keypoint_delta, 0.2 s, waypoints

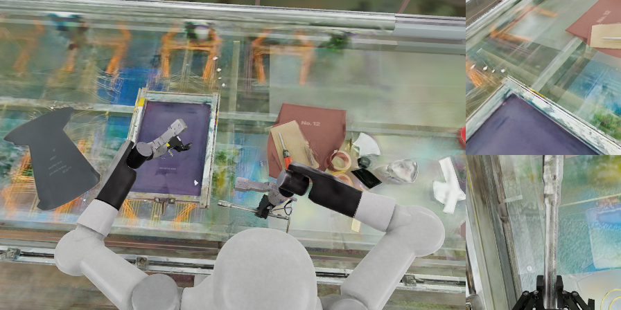R 110 1115 301, -33 94 -9, 23 17 96, 14. L -185 1095 599, 48 63 62, 60 28 -75, 63. Camera 1254, 1 90 43, 100 -1 0

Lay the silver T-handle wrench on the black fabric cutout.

R500500500503502513497498487 L548490450512505463542495489
